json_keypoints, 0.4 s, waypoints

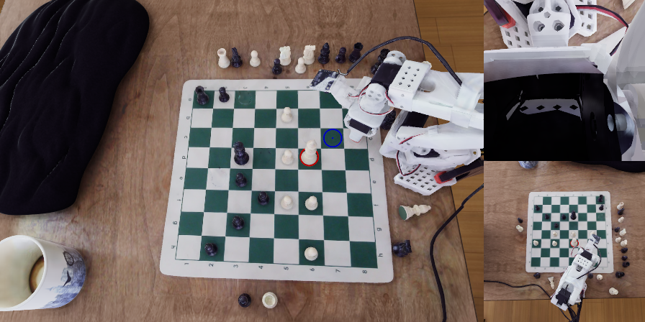R 77 -47 29, 0 -2 -100, 59 81 -2, 10. Camera 226 196 575, 7 -36 -93, -99 5 -9
{"arm": {"points": [77.6, -45.0, 149.2, 68.3, -59.6, 29.5, 86.4, -35.0, 29.0]}}

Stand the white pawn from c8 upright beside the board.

{"arm": {"points": [79.9, -47.8, 154.9, 70.5, -58.1, 35.1, 84.7, -39.1, 34.7]}}
